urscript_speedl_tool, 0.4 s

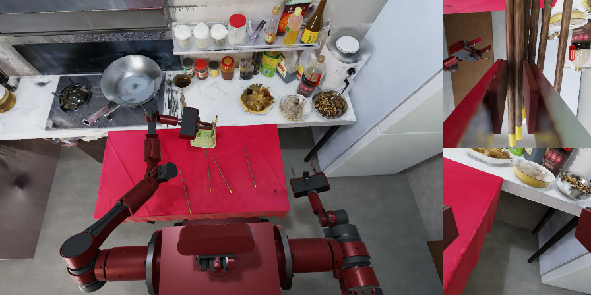R 386 1142 386, -4 40 92, 95 -28 17, 92. L -74 1060 580, 97 24 -6, 6 -1 100, 12. Camera 1273, -2 92 40, 100 2 0

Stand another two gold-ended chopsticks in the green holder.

speedl(in_tool([0.000, 0.000, 0.000, 0.00, 0.00, 0.00]), a=5) # right
rq_move(1) # right
speedl(in_tool([0.002, -0.001, 0.002, 0.00, 0.00, 0.00]), a=5) # left
rq_move(255) # left
